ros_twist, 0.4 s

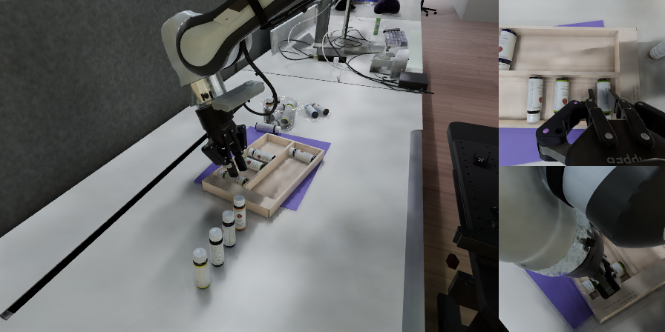R 638 101 43, -42 10 -90, 21 98 1, 29. Camera 371 687 478, 31 -77 -55, -93 -37 0

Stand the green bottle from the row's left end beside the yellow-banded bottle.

twist: {linear: {x: 0.001, y: -0.008, z: 0.013}, angular: {x: 0.00, y: 0.00, z: 0.00}}
gripper: {position: 0.029}
